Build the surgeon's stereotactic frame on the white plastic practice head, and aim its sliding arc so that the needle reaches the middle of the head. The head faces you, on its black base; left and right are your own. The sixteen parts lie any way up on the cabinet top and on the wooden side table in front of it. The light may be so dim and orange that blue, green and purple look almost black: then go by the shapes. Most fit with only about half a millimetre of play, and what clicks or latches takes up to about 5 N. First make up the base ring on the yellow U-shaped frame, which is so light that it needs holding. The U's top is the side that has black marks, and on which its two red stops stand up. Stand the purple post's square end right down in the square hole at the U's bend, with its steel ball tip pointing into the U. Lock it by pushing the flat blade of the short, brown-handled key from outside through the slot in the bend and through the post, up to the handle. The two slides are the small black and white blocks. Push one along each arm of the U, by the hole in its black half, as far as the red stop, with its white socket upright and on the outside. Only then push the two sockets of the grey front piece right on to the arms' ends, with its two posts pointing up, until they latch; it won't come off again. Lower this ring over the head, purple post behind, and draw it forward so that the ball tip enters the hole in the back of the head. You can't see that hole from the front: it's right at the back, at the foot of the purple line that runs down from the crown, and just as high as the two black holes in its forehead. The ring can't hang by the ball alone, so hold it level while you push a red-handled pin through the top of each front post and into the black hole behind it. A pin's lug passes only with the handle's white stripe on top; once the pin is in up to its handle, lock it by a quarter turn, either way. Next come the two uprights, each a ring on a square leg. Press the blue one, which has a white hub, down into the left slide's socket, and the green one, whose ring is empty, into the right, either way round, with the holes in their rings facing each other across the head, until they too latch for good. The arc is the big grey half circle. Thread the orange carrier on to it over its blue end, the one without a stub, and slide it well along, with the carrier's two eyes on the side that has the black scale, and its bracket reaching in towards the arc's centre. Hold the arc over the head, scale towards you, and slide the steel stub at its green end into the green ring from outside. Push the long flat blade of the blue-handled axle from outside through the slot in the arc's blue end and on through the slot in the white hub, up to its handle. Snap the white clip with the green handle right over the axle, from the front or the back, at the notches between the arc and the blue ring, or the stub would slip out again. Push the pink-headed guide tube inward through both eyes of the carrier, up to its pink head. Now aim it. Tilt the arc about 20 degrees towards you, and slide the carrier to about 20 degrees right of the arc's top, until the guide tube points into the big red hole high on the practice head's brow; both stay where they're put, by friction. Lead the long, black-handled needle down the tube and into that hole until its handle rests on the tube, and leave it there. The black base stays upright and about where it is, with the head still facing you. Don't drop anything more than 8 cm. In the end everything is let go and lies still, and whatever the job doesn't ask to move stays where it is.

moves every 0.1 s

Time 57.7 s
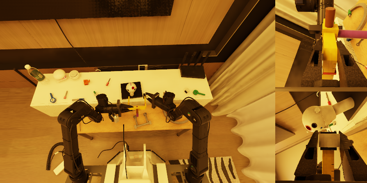C564 R517715347429533562500589454028 L495702319600499501502589455018

R496493486 L499502504
R497492485 L499502504500498501490
R498490486 L499501503
R499491486 L499500502
R499491487
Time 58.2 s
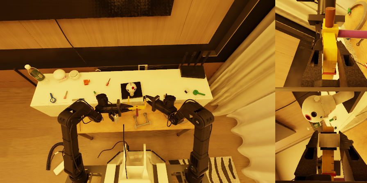C564 R517712341429532562500589454028 L495703320600499502502589454018

R499491487
R499491486
R499492487
R499495492
R499496493
